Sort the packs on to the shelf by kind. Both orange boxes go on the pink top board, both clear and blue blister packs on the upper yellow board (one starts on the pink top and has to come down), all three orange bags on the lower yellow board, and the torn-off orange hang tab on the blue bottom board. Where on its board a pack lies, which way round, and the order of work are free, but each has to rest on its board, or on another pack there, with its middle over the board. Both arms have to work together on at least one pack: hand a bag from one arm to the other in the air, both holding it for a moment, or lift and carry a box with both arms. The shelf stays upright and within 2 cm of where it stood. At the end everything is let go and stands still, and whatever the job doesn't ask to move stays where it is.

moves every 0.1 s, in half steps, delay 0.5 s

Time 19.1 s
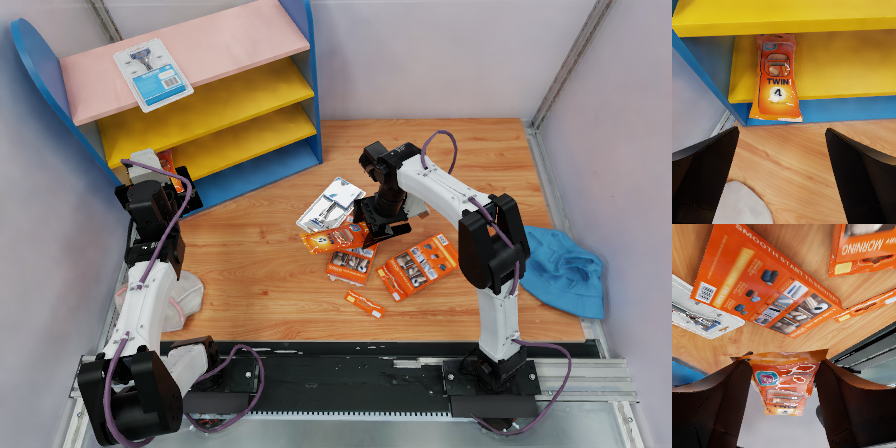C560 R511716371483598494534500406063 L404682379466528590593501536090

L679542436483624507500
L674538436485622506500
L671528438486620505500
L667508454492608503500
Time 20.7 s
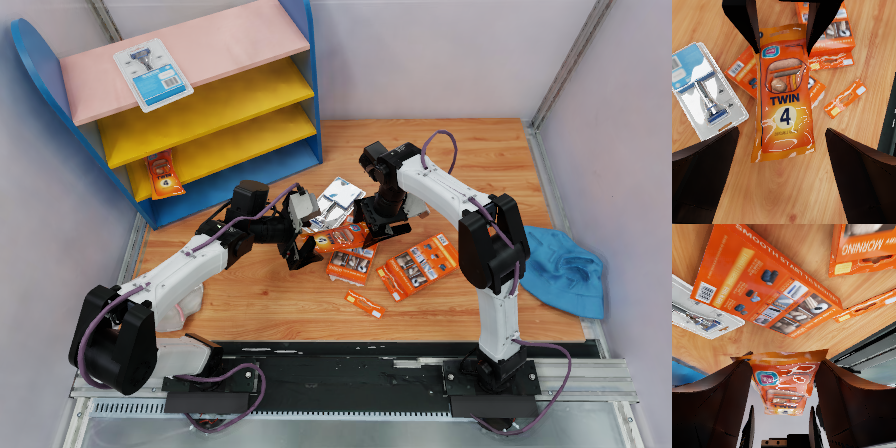C560 R511716371483598494534500406063 L485701359582550528533498406090

L506490501
hold
L498506497
L498504497
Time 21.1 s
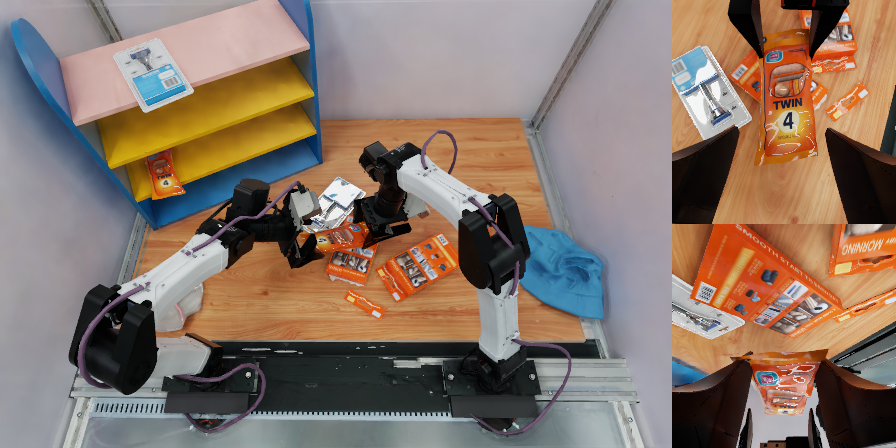C560 R511716371483598494534500406063 L486699360582549529534499406090

L498504497
L498504497
hold
hold
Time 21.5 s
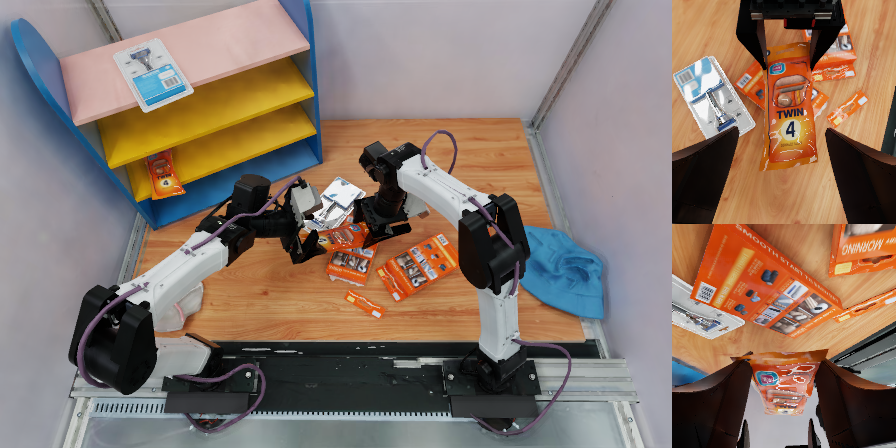C560 R511716371483598494534500406063 L487697361583547530534500406090

hold
hold
L511514502503492501500
L522528504503482501500
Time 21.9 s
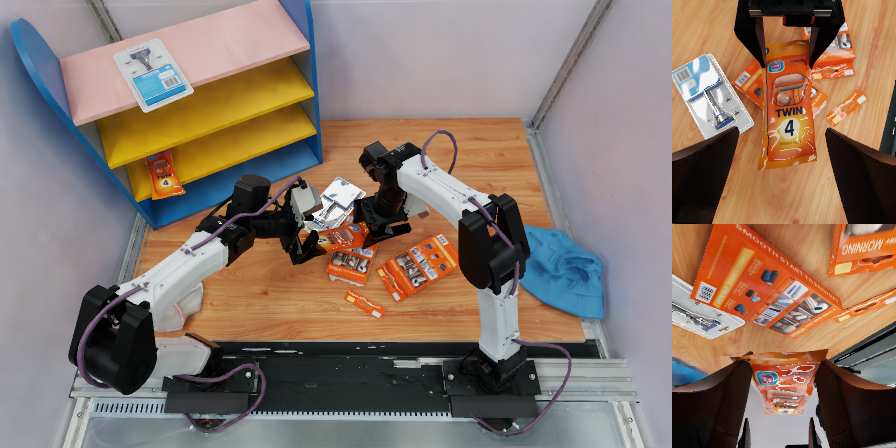C560 R511716371483598494534500406063 L487697361583548529534499406090

L531550506506478501500
L527574508503476501500
L513582513501478502500
L507572517503482501500
L503540515505488497500
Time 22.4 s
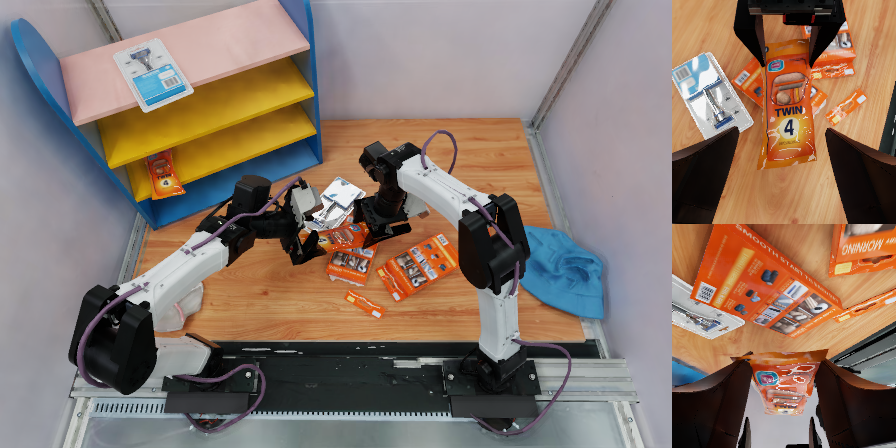C560 R511716371483598494534500406063 L488697361582548531535500406090

L500518510507492495500
L498508504507496495500
L497508499
L494514495
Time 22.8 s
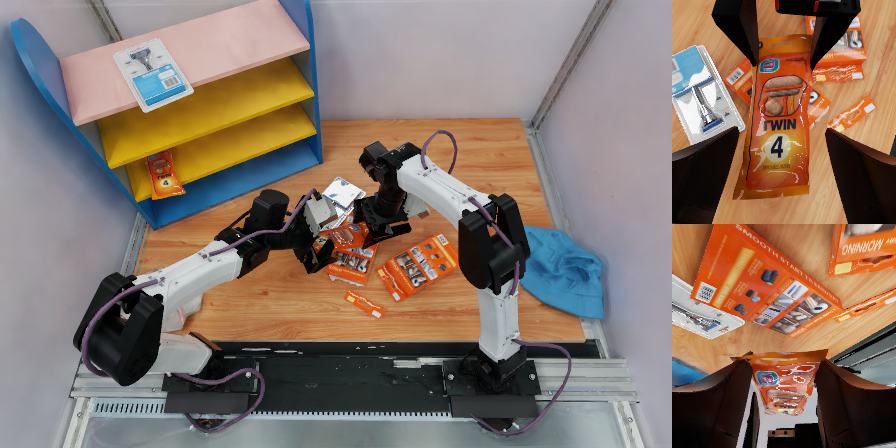C560 R511716371483598494534500406063 L492707360579550536541500409090

L493516493
L494514492
L498504497
L501496502
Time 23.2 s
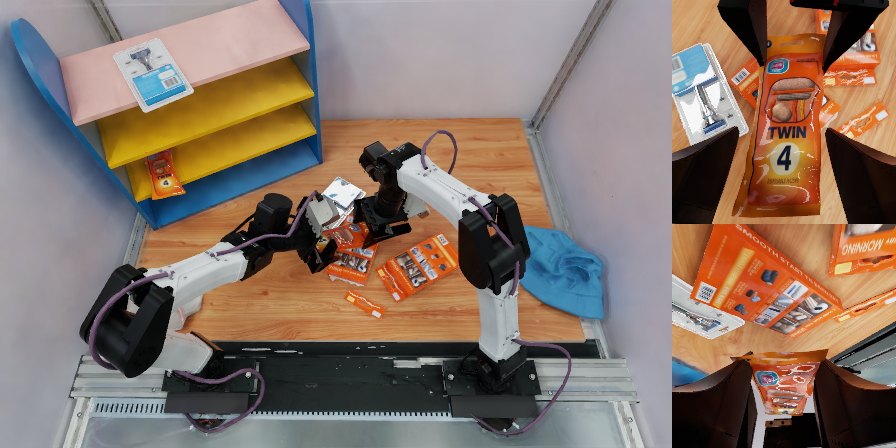C560 R511716371483598494534500406063 L493709362578548539544502410090

L501494502
hold
hold
hold
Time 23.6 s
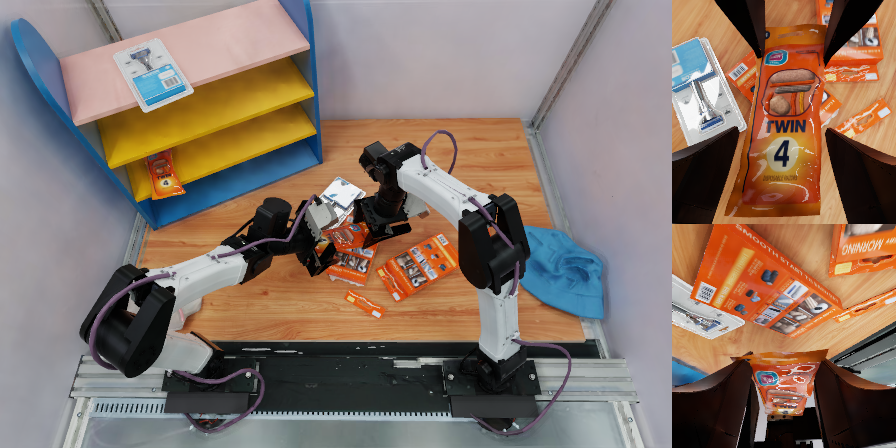C560 R511716371483598494534500406063 L492711361578549540545501411090

L499498498500500500460
L499498498500500500460
L499500498500500500460
L498500501498500501460
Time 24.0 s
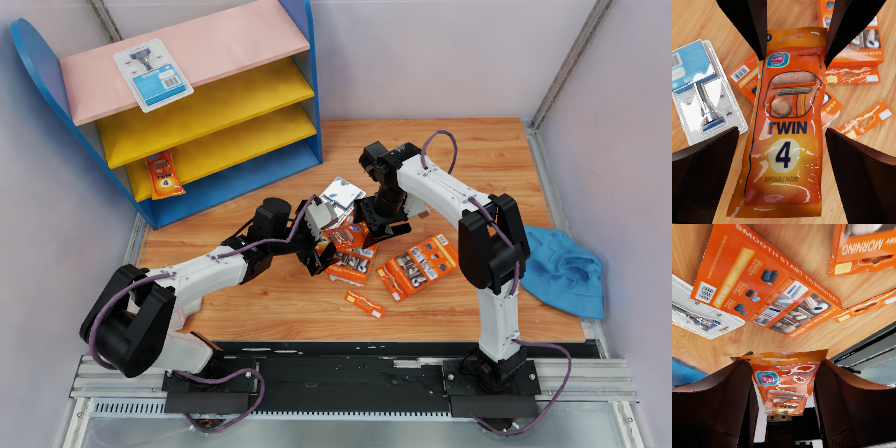C560 R511716371483598494534500406063 L493711362578548540545502411090

L498500501498500501460
L498500501498500501460
L500500500500500500460
R500500500500500500528
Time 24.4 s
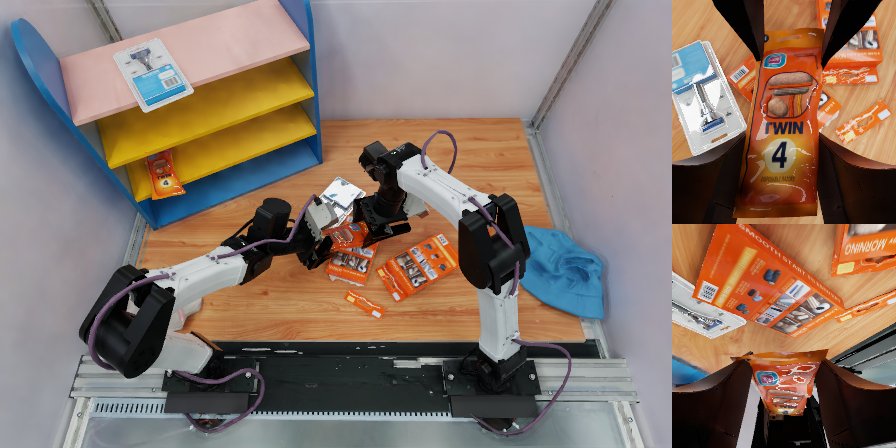C560 R511716371483598494534500406063 L493710361578548540545502411054

R500502500500500500528
R500500500500500500527
hold
hold
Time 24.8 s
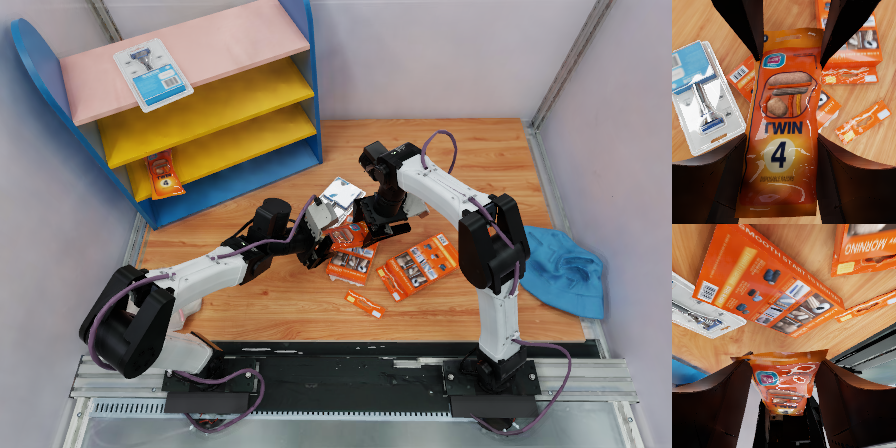C560 R511716371483598494534500406063 L493710361578548540545502411052

hold
hold
hold
hold
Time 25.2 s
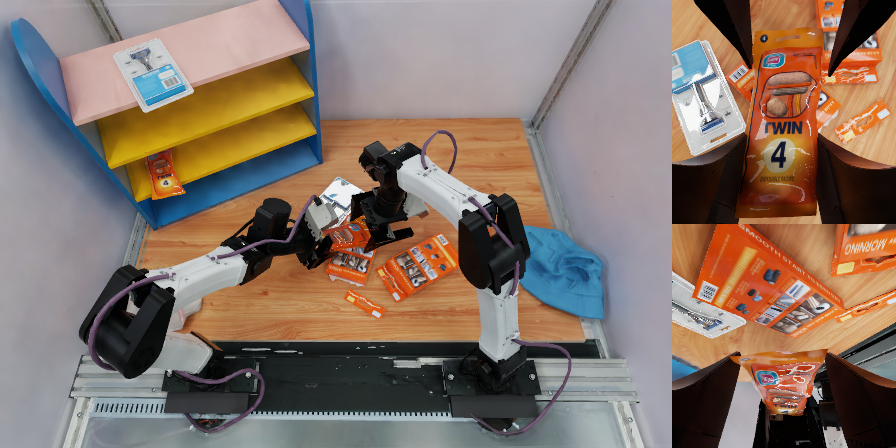C560 R511716371483598494534500406090 L493710361578548540545502411052

R502484499 L491502497
R503466501 L478504493
R508426502503494501500 L459502489500492500490
R511390502507488500500 L442502489502486499490
R522412500526450499500 L400486510506444498490
R529450492544416497500 L367472533509404499490
R538494481553396493500 L348458544512378497490
R536514485560390493500 L340448549514368493490
R526516499565388496500 L338454543514368493490
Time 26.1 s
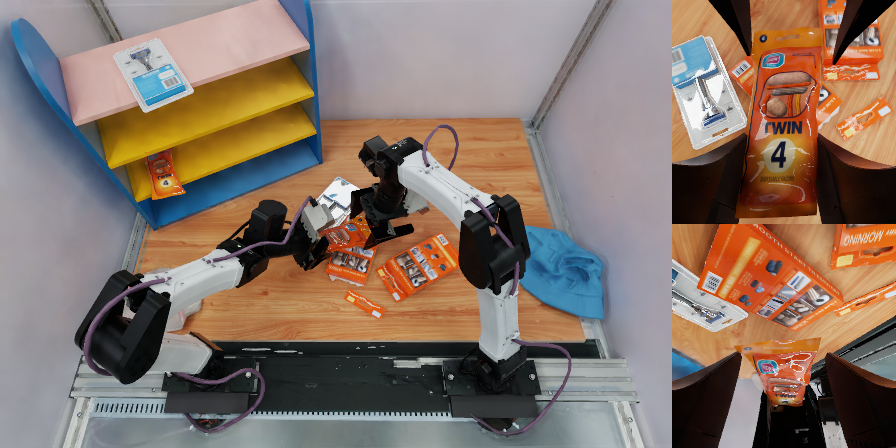C560 R510710372482598495535502406090 L490710361577547542547502412052

R516514506570388500500 L336464533512368492490
R511512509572386502500 L339464528512370492490
R510510510572386502500 L340458525514372493490
R506508513573386504500 L350442532519380492490
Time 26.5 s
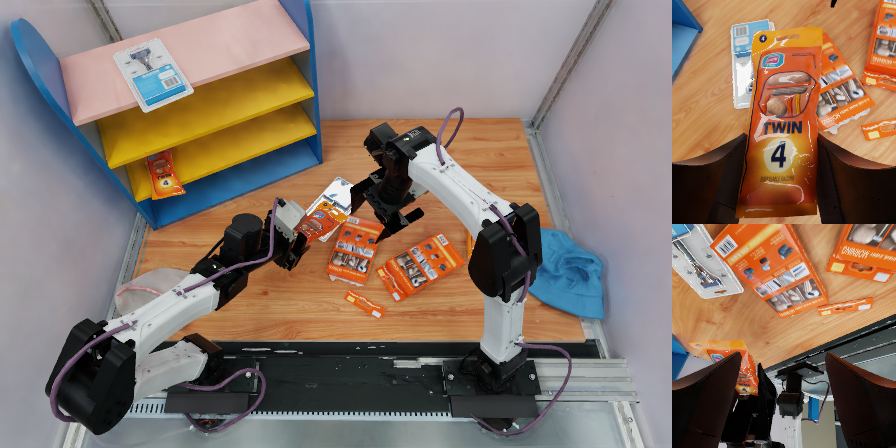C560 R515701367481598505568517429090 L471701365551539577581508442052

R502508511572386506500 L364424542523388491490
R502508506572384506500 L399434550519420492490
R502506506571384507500 L421456551514448495490
R500504507572384509500 L452476533506472498490
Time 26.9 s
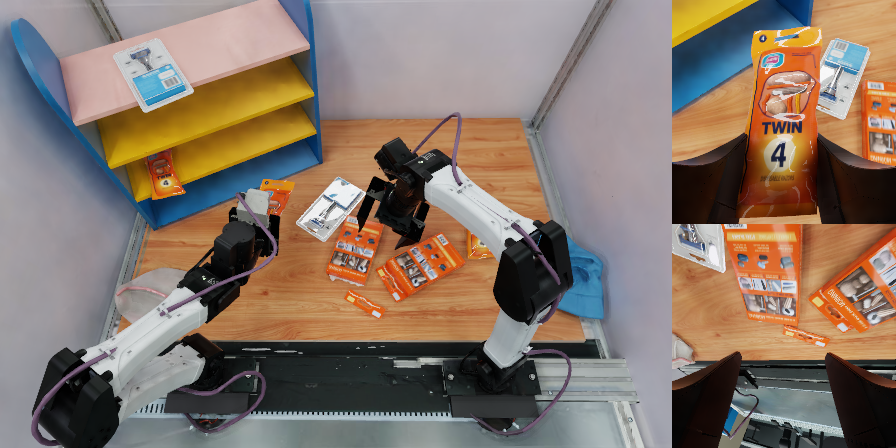C560 R519704363476596517592528471090 L453697369508533594599507489052

R500504507570384510500 L478482520506486498490
R503508505567388510500 L493476515508492497490
R501506502566390511500 L497474514508494497490
R499506503553414510500 L497474514508494497490
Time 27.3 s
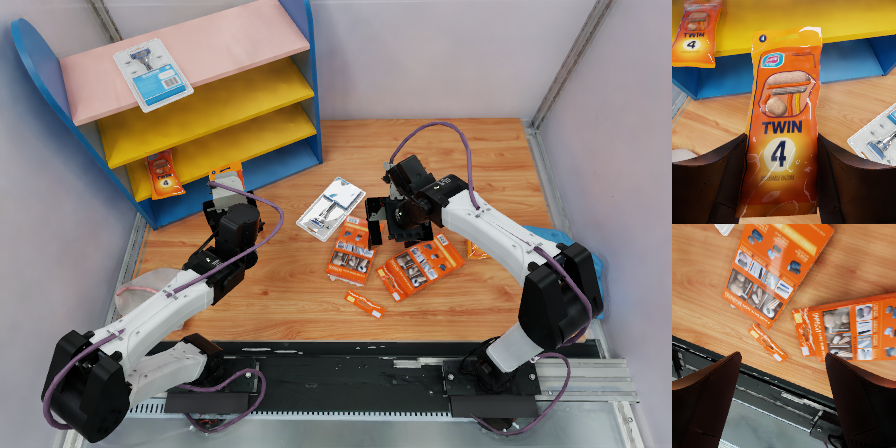C560 R523707359464590526591528529090 L437690375465527590594504535052

R497504502540438509500 L497474514508494497490
R488498508527462511500 L495478511506494498490
R485498510518476509500 L495488506504494499490
R484498511512486511500 L494496502
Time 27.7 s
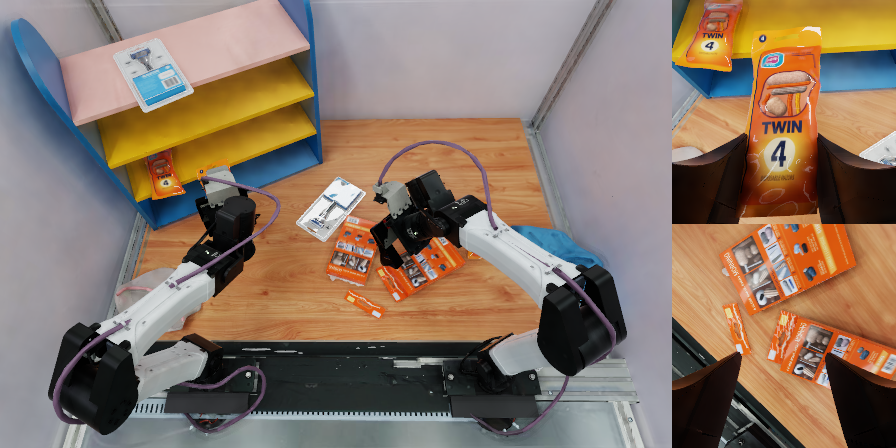C560 R528710355447582524558514580090 L433690377459527587591505541052

R485498510510490510500
R485498510507494510500
R487500509507496510500
R488500508506496508500
